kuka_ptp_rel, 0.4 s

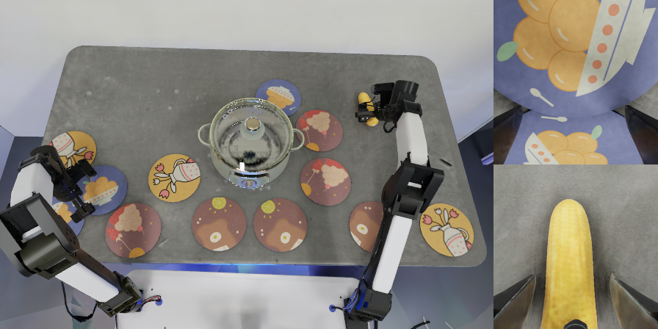R joints -12 147 131 -40 -12 -18, 617 -402 21, 55 9 -83, 16 -99 0, 63. L joints 34 105 68 -52 -7 80, 253 503 16, -9 9 -99, -71 -70 0, 88. Camera 10 30 944, 39 -2 -92, 3 -100 3

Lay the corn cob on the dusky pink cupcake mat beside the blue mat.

R: PTP_REL {A1 -0.03, A2 0.10, A3 0.05, A4 -0.09, A5 -0.21, A6 -0.10}
R: GRIP(41.2)
L: PTP_REL {A1 -5.21, A2 2.76, A3 3.77, A4 -2.05, A5 0.27, A6 -7.37}
